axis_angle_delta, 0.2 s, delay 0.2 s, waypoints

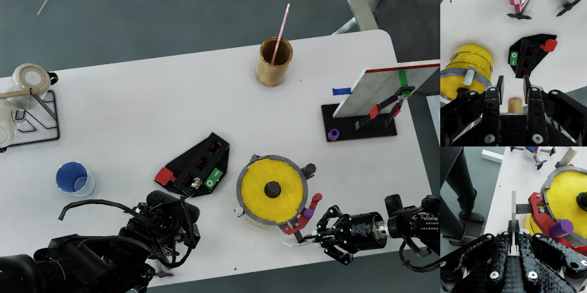R 247 -198 121, 5 75 -66, 97 13 22, 6. L 325 80 235, 34 -26 -91, 61 80 0, 29. Camera 184 16 1219, 27 -4 -96, -14 -99 0

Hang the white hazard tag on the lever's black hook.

right position: 0.8 0.3 -0.2; rotation: 0.34 -0.50 -0.80 0.6; gripper: 0.0
left position: 0.1 0.0 0.1; rotation: 0.76 0.63 0.17 0.5; gripper: 3.0
